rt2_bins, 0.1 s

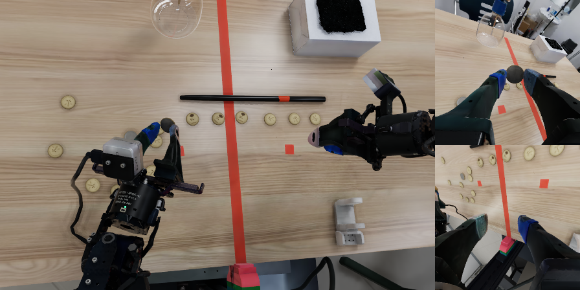R 273 -104 144, 11 52 -84, -11 -84 -54, 38. L 300 138 132, 91 -38 -18, -27 -85 44, 24. Camera 151 201 701, 20 -24 -95, -6 -97 23

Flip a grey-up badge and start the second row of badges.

0 127 138 131 138 135 129 148 121 126 135 119 116 126 223
